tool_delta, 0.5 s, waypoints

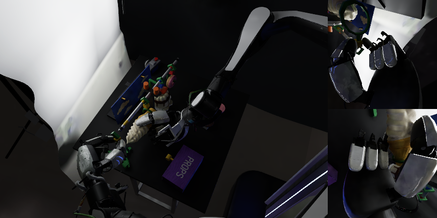R -70 746 403, -96 -1 27, -1 -100 -4, 46, tips 35 106 72, 37 35 78, 22 74 7, 37 72 -7, 50 71 -23. L -131 697 332, 53 0 85, -82 23 52, 13, tips 25 -90 76, 25 -49 77, 19 -76 9, 34 -74 0, 49 -77 -18. Camera 832, 0 84 54, 100 0 0

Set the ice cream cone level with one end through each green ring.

R500500500500500501454t500500500 L501499527501501499487t500500500l500500500
